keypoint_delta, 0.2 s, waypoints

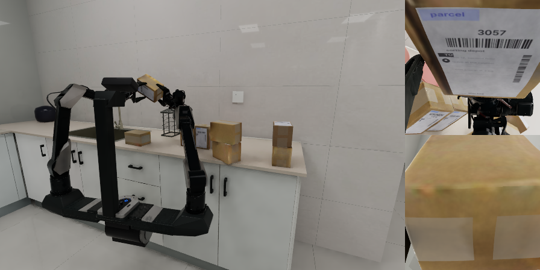R -285 15 1291, -77 -50 39, -20 78 60, 97. L -362 8 1272, 77 -18 61, 28 -77 -58, 105. Camera 371, 0 22 97, 100 0 0

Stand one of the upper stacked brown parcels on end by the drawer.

R500500500493527521507473479 L503508510499492494501498502
